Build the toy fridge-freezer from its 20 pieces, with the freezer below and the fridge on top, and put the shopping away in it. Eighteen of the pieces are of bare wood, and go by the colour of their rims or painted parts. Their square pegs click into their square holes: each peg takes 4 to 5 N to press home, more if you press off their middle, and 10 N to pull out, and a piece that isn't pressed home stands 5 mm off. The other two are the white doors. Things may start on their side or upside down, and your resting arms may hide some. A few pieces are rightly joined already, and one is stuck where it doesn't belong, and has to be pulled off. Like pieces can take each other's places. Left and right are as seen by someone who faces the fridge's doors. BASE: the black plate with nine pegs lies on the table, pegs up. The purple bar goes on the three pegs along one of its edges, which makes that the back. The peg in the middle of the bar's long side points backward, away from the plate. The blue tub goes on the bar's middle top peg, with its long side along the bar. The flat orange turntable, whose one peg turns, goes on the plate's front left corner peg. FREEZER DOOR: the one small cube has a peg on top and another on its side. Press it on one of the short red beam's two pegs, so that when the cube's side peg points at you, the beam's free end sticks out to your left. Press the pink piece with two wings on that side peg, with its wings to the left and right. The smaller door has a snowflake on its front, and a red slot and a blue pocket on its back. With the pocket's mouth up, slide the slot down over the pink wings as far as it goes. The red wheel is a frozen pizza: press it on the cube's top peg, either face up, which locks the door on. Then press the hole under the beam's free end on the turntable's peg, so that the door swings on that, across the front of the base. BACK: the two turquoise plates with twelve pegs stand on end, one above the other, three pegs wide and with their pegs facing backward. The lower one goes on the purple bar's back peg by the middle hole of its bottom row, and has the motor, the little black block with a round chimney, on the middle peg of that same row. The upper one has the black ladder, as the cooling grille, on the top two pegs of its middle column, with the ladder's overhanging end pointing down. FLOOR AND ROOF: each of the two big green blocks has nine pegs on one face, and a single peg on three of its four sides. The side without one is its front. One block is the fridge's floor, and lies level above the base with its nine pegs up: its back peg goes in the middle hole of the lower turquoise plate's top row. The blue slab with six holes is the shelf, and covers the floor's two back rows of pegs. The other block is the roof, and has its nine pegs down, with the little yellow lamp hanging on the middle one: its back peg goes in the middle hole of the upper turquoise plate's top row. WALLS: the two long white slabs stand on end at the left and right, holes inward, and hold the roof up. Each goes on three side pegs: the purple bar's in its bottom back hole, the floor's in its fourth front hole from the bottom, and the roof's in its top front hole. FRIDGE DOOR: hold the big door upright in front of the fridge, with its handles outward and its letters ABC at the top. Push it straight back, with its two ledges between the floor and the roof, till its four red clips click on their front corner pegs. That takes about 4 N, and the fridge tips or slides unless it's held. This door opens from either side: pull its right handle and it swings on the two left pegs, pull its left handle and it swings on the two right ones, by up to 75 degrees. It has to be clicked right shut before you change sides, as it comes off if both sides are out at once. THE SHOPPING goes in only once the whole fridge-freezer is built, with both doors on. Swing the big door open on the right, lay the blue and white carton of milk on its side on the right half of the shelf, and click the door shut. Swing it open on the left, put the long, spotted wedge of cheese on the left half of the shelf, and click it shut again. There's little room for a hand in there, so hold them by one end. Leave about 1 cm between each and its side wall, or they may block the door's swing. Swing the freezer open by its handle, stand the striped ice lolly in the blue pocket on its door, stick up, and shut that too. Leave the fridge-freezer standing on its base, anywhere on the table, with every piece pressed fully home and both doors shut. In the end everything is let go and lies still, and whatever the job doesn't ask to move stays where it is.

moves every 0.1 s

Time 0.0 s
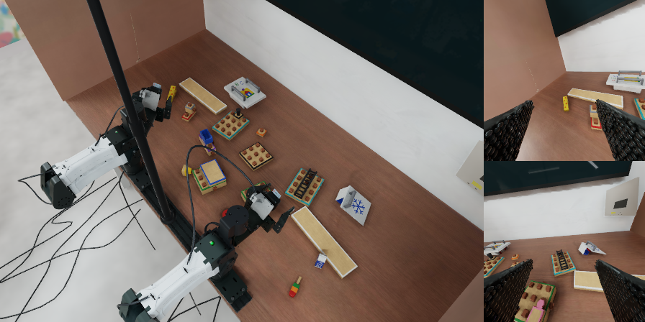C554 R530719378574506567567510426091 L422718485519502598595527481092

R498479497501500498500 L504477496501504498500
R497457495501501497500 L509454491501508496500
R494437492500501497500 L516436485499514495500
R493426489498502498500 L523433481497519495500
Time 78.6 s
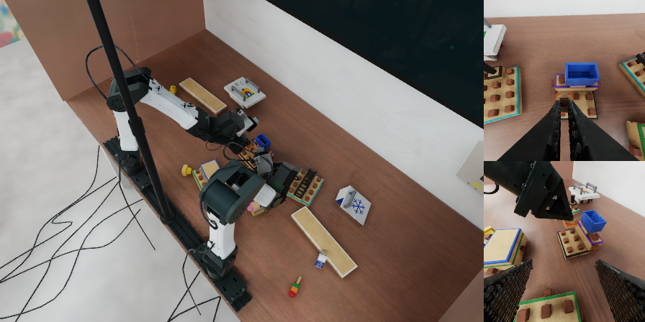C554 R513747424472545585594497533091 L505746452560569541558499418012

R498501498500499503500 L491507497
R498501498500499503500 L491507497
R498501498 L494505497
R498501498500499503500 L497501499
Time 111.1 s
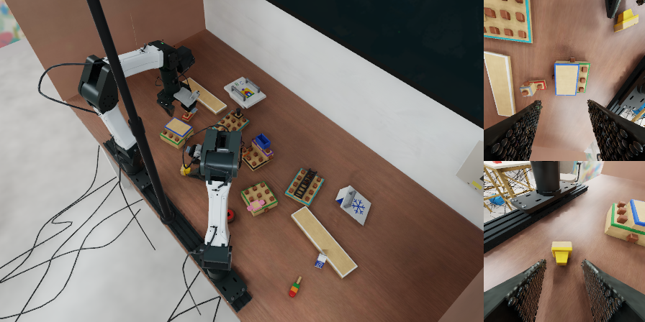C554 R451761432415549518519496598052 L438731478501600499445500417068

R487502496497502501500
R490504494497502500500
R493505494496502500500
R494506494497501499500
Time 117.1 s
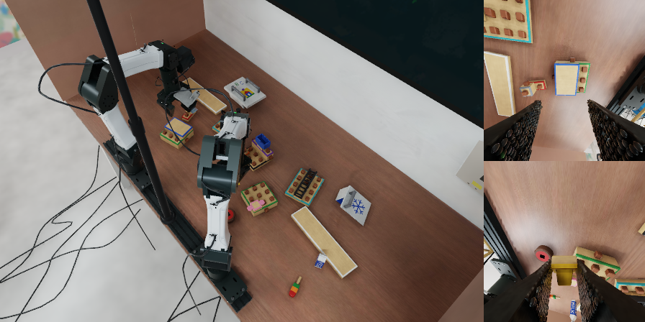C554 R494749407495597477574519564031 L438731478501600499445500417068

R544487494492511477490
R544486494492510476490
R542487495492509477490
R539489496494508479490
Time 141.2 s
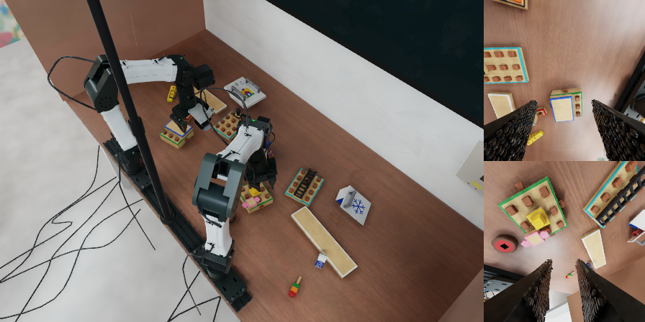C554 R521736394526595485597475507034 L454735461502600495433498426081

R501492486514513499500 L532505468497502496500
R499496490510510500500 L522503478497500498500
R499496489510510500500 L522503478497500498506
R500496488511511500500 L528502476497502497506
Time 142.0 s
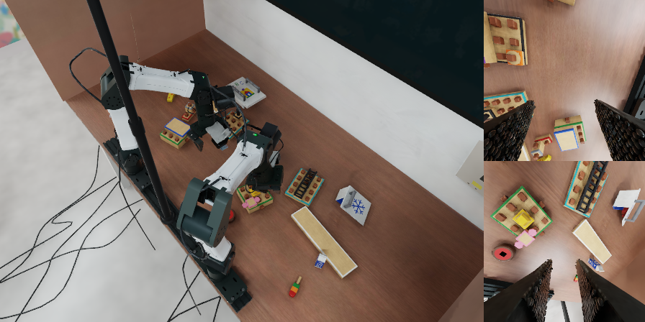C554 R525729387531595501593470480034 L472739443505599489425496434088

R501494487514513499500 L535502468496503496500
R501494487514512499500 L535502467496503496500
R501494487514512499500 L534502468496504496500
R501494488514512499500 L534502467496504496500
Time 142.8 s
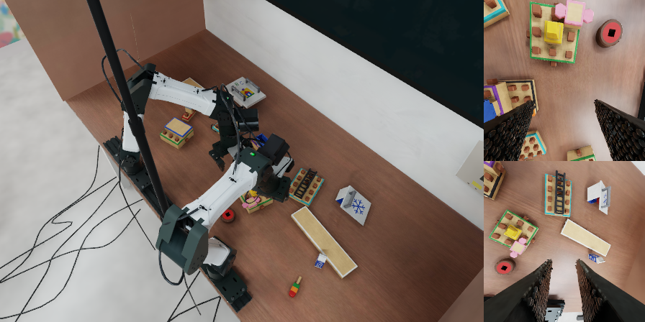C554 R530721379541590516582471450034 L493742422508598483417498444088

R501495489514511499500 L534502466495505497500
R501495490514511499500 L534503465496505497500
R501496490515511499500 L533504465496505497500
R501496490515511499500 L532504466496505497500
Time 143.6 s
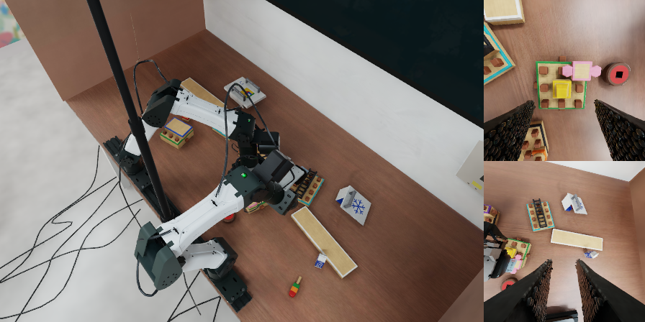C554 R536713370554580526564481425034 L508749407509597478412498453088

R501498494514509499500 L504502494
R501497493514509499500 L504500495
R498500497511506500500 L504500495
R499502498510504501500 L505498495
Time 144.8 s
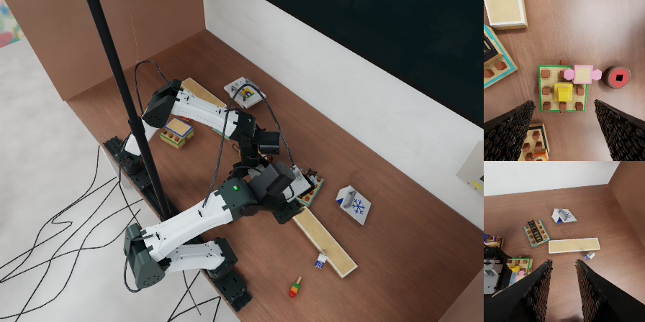C554 R539707364564570531548495412034 L509748406511597477412498452088

R496506504504499501500 L503495497
R496506504504499501500 L503496498
R496506504503499501500 L502497498
R496506504503499501500 L502497498
R496506503503499501500 L502497498
R497506503503499501500 L502497498
R496506504503499501500 L501497498
R496506504503499501500 L501497498
R496506503503499501500 L501498498
R497506503503499501500 L501498499
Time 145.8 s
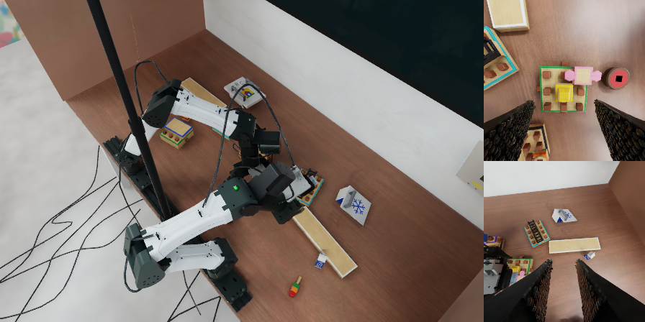C554 R539708364564570531547496412034 L510748405511596476412499452088

R496506503503499501500 L501498499
R496506503503499501500 L501498499
R496506504503499501500 L501498499
R496506504503499501500 L501498499
R497506503503499501500 L501498499
R497506503503499501500 L501498499
R496506504503498501500
R496506503503499501500
R496506503503499501500
R496506503503499501500
R496506503503499501500
R496506503503499501500
R497505503
R498503503
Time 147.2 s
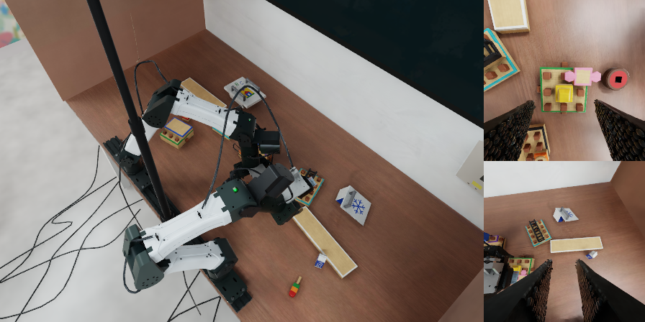C554 R539709365563570532548497412034 L510748405512596476412499452088

R499501502
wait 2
L499501502
L498504504
L497506505
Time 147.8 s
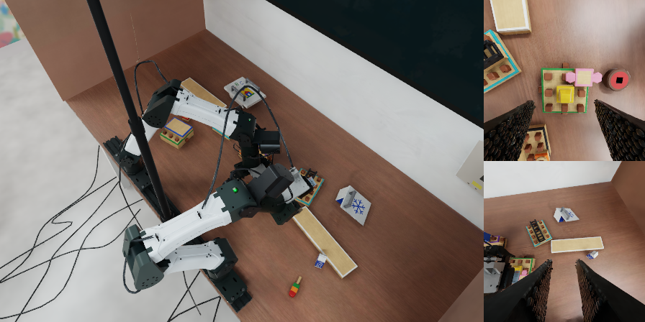C554 R538709365563570533548498412034 L511747405513596476412500452088

L495506506
L493508506501501502500
L494508506
L494507506
L494507506
L494507505
L494507505
L494507505
L494507505
L494507506
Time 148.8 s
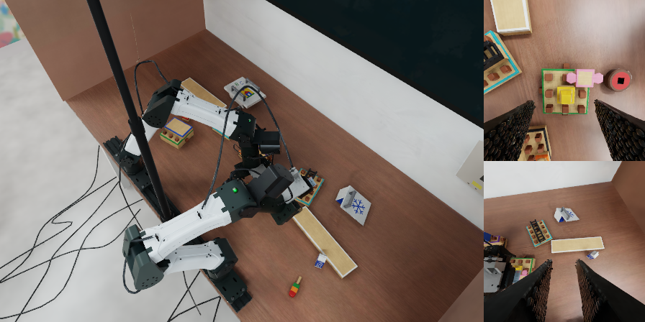C554 R538709365563570533548498412034 L510748405513596476412500453088

L494506505
L496504505
L498503505
L498502504
L498502504
L498502505
L498502505
L498502504
L498502504
L498502505
L498502504
L498502504
L498502505
L498502505
L498502505
L498502505
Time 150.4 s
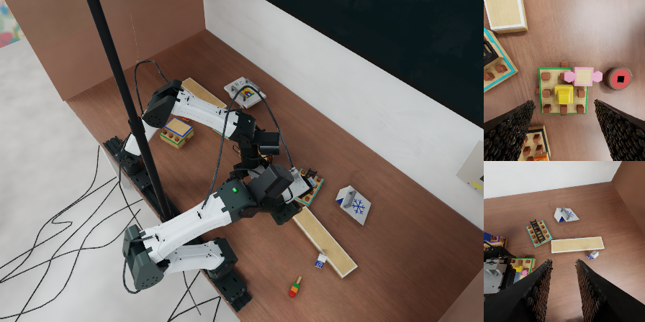C554 R538709365563570533548498412034 L509749405512596476411499454088

L498502504
L499501504
L500500504
L500500504
L500500504
L500500504
L500500504
L500500503
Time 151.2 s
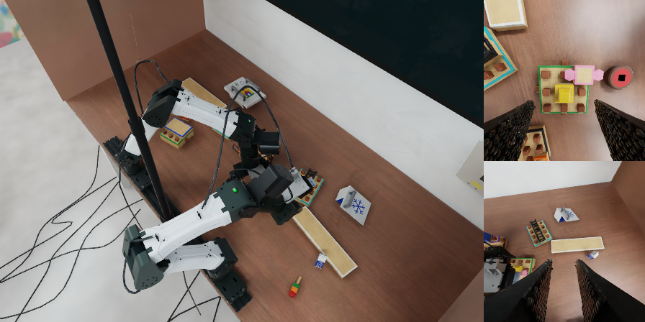C554 R538709365563570533548498412034 L509749406512596476412499453088

L499503499
L499506496500501500500
L499510495
L499512495
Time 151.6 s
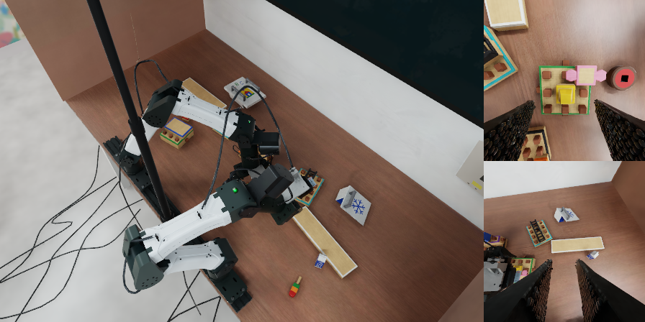C554 R538709365563570533548498412034 L510750406513596476412500453088

L498512495
L498513495
L498514495
L498515495
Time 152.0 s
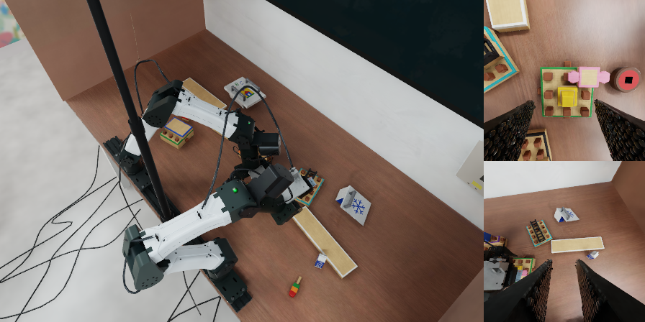C554 R538709365563570533548498412034 L511751406514596476412501453088

L497518495
L497519494501500503500
L496518494501500503500
L495516494501500503500
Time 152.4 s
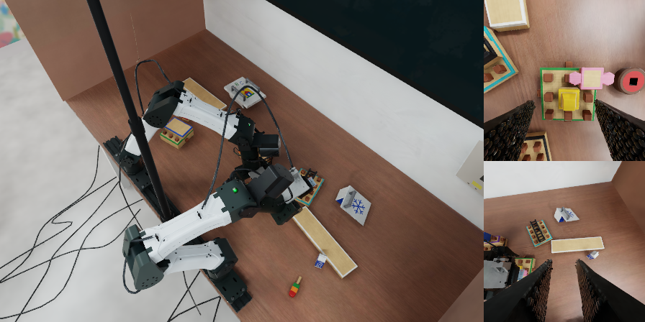C554 R538709365563570533548498412034 L511753406515596476412502453088

L496514494501500503500
L496513494501500504500
L496512494501500504500
L496512494501500503500
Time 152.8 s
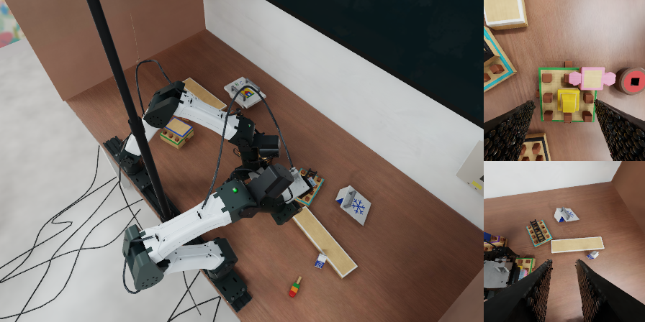C554 R538709365563570533548498412034 L511754406515596476412502453088

L497510494
L496510494
L496510494
L496510495501500503500
L496510494501500503500
L497510494
L497510494
L497510495
L497510495
L497510494
L497510494
L497510495
L497510495
L497510494
L497510494
L497510494
L497510495
L497510495
L497508496
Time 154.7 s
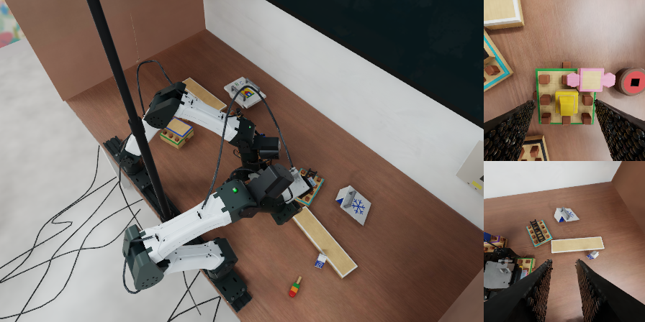C554 R538709365563570533548498412034 L511755405514596476411501454088

L498506497
L498506497
L498506497
L498506497
L498506497
L498506497
L498505498
L499504499
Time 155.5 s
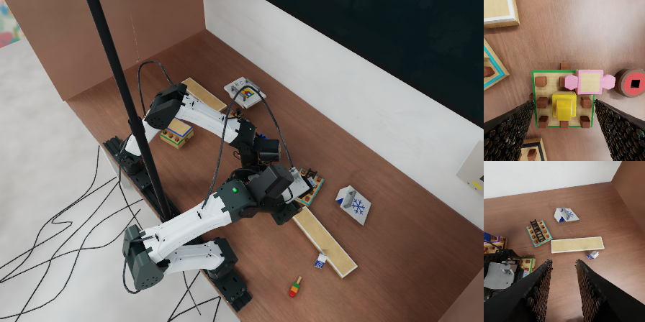C554 R538709365563570533548498412034 L510756404512596476411500454088

hold
hold
hold
hold
L500500500500500500460
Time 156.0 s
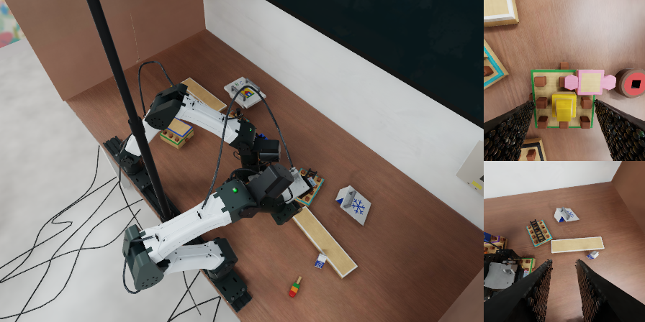C554 R538709365563570533548498412034 L510757404512596476411500454083

L500500501500500500460
L500500501500500500460
L500500501500500500460
L500500501500500500460
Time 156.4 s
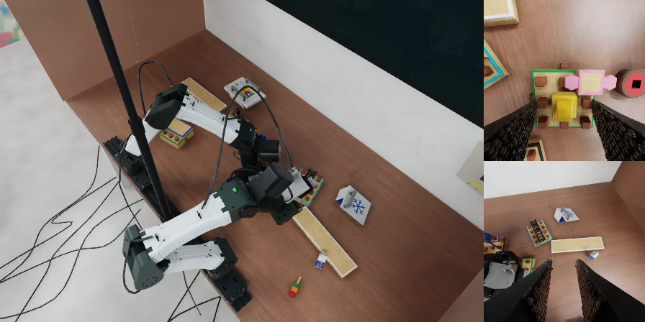C554 R538709365563570533548498412034 L510757404512596476411500454078

hold
L503485502500500498490
L507470503500499496490
L502464506500495497490
L498461509499491496490
L494461513498484494490
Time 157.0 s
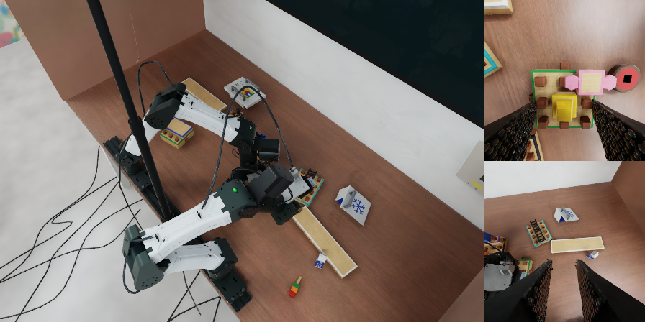C554 R538709365563570533548498412034 L507754405508597478413496450078

L489461518498479493490
L485467523498474493490
L484474526499472494490
L483477526499471495490
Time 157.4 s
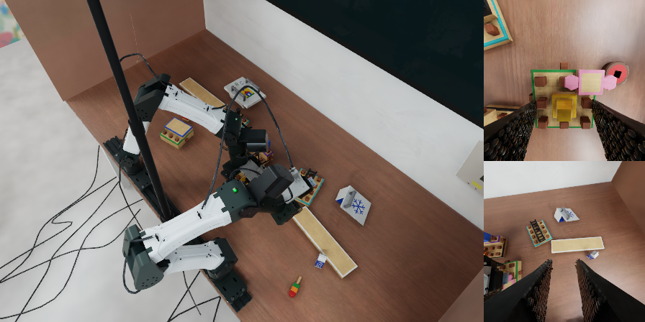C554 R538709365563570533548498412034 L500750410515597481427498432078

L483478526499471496490
L484479526499471495490
L484480526499471494490
L483481526499471494490
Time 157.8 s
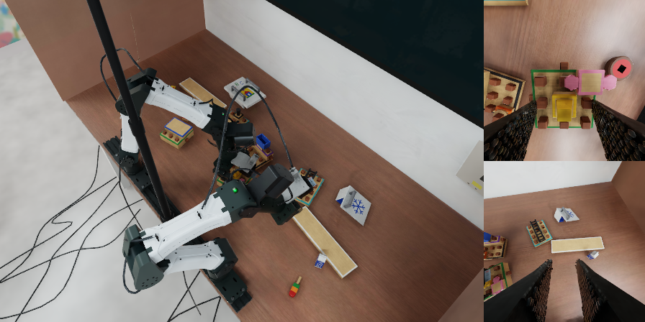C554 R538709365563570533548498412034 L493748416519597486445498417078

L483482527499470495490
L483483527499470495490
L483485527500470494490
L483487527500471494490
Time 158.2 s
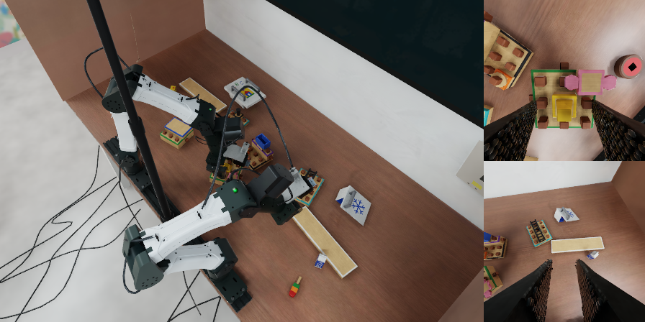C554 R538709365563570533548498412034 L485748422522597491470498405078

L482488527500471495490
L482489528500471495490
L482489528501471494490
L483490528501471494490
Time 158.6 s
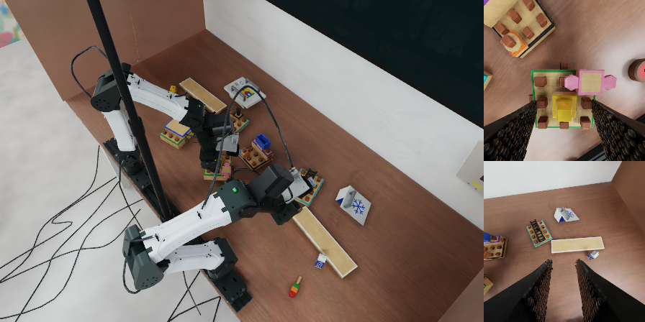C554 R538709365563570533548498412034 L477748429523597498500498400078

L482492528501470494490
L482493528501470495490
L481494528501471495490
L481495528502471495490
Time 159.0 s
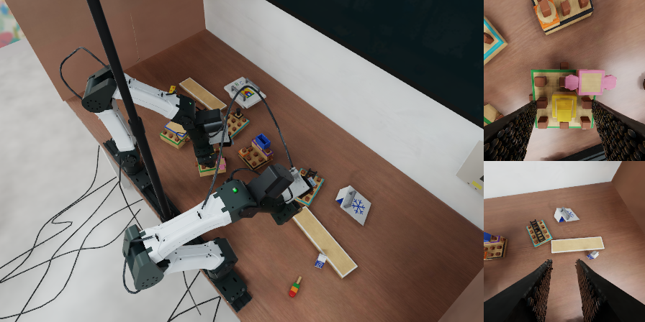C554 R538709365563570533548498412034 L469749436522597505528498404078

L480497528502471495490
L482499527502472495490
L485500525502475495490
L488499521503479495490
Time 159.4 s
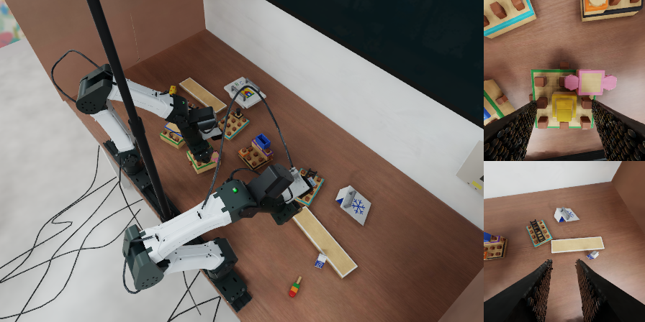C554 R538709365563570533548498412034 L463752442520597510549499413078

L493501516503485495490
L497502513503490495490
L499502511503493496490
L499502509502494497490
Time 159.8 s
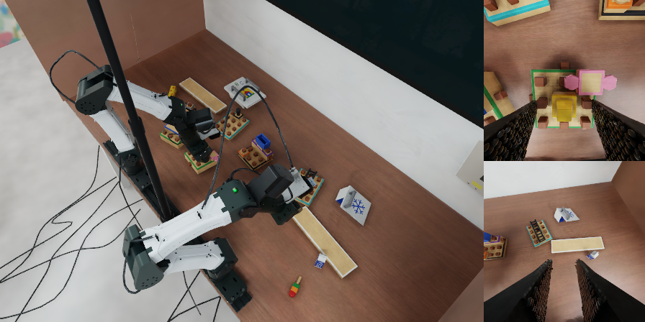C554 R538709365563570533548498412034 L461755444521597513558498419078

L499502509502495498490
L499504509502496498490
L498505509502496499490
L498504508502497499490
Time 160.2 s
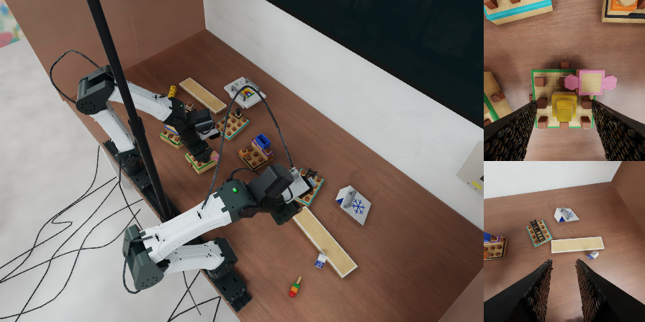C554 R538709365563570533548498412034 L462756444522597513560498420078

L497504507502497500490
L496504506502497500490
L496503506502497501490
L495503506502497501490
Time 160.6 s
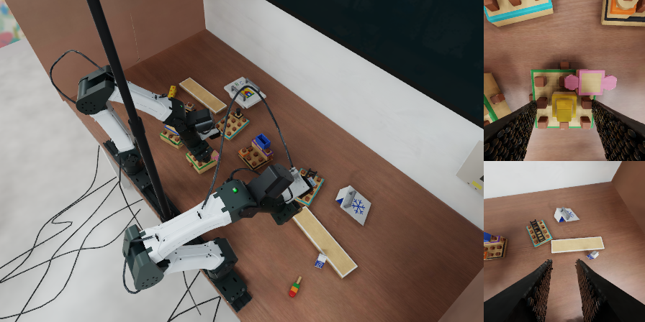C554 R538709365563570533548498412034 L462756445523596514560497420078

L495503506502497501490
L495503506501497501490
L495503506
L495503506
L495499505502498501514
L494494505502498501514
L494494505502498501512
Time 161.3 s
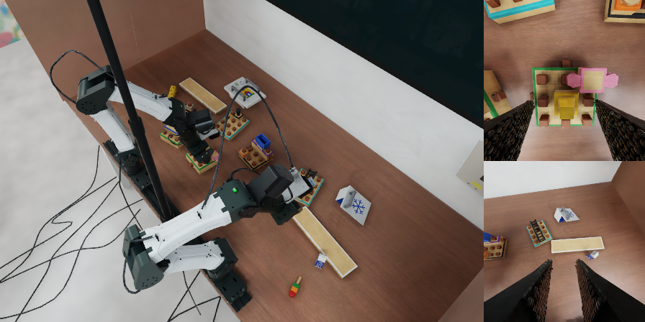C554 R538709365563570533548498412034 L461756445521597514561499420090

L498493505
L501492505502498498500
L502492505502499498500
L502492505502499497500
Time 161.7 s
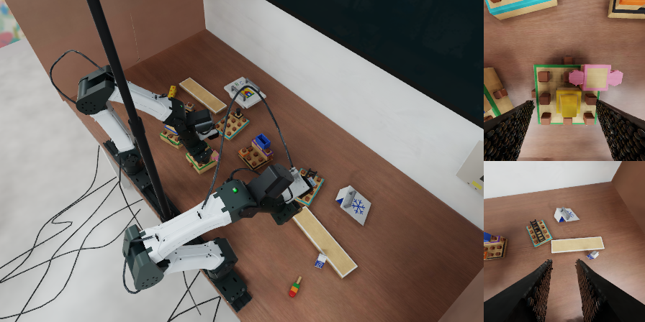C554 R538709365563570533548498412034 L460757445519597514561499421090

L502492505502499497500
L502492505502499497500
L502492505502499497500
L502492505502499497500
L502494504
L501496503
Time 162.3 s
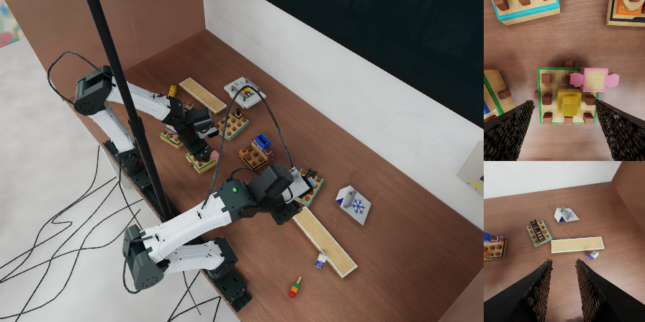C554 R538709365563570533548499412034 L460755446521596516562499421090

L501498501
hold
hold
hold
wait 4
